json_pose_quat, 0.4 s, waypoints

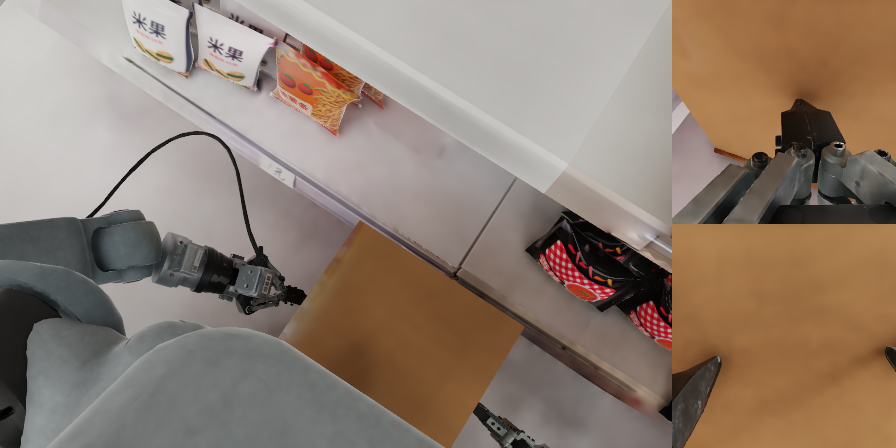R 183 -162 72, 15 99 -3, -11 5 99, 101. L 180 108 65, 29 -83 -47, -94 -33 0, 0. Camera 112 21 1080, 18 12 -98, 54 -84 0
{"right": {"position": [0.183, -0.162, 0.072], "rotation": [0.092, 0.015, 0.718, 0.690], "gripper": 0.101}, "left": {"position": [0.180, 0.108, 0.065], "rotation": [0.298, 0.699, -0.496, 0.421], "gripper": 0.000}}

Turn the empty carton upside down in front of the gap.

{"right": {"position": [0.178, -0.147, 0.064], "rotation": [0.079, 0.007, 0.710, 0.700]}, "left": {"position": [0.174, 0.093, 0.064], "rotation": [0.316, 0.684, -0.500, 0.428]}}
